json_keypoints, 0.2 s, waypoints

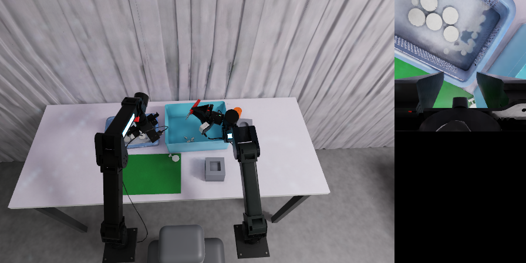R 545 -43 205, 30 94 14, 8 12 -99, 26. L 487 189 123, 14 -3 -99, 58 -81 10, 51. Camera -165 -30 1096, 55 -3 -83, -3 -100 1
{"right": {"points": [509.0, -156.7, 188.8, 543.3, -46.1, 228.1, 546.9, -40.7, 182.2]}, "left": {"points": [471.0, 193.0, 242.1, 507.9, 160.5, 127.0, 466.7, 218.0, 119.5]}}

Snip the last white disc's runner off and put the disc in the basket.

{"right": {"points": [508.7, -156.1, 188.4, 543.2, -45.5, 227.0, 546.8, -40.3, 182.4]}, "left": {"points": [453.2, 174.2, 244.1, 493.3, 143.0, 129.6, 449.3, 199.7, 121.5]}}
